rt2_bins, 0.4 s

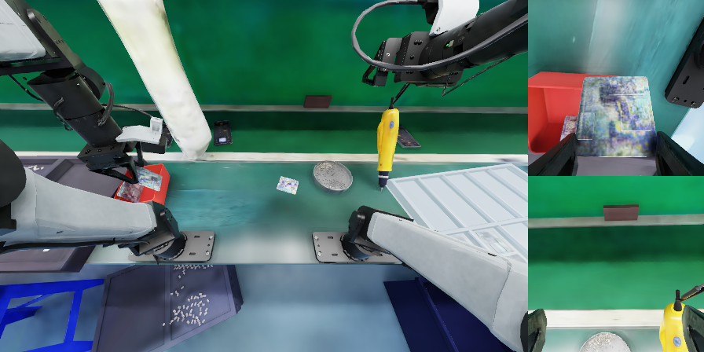R 277 -270 304, 82 2 -57, 2 -100 -2, 98. L 141 314 146, -10 -1 -99, -94 -33 10, 57. Camera -87 1 425, 61 0 -80, 0 -100 0

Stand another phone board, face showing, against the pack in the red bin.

0 128 128 128 128 128 128 0 129 155 124 144 132 122 146
